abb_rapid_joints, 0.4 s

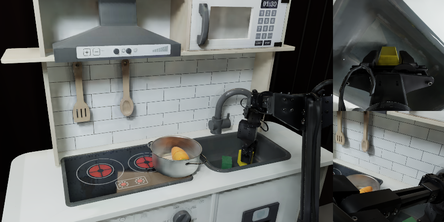R joints -27 23 -7 0 73 -63, 338 -173 -14, 1 1 -100, -59 81 1, 39. Camera -194 333 385, 84 -40 -37, -42 -91 3
MoveAbsJ [-27.0,23.3,-6.7,0.4,73.4,-63.3], vmax, fine, tool0;
g_MoveTo 39.3;

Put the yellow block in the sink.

MoveAbsJ [-27.4,24.2,-4.7,0.4,70.6,-63.0], vmax, fine, tool0;
g_MoveTo 0.0;
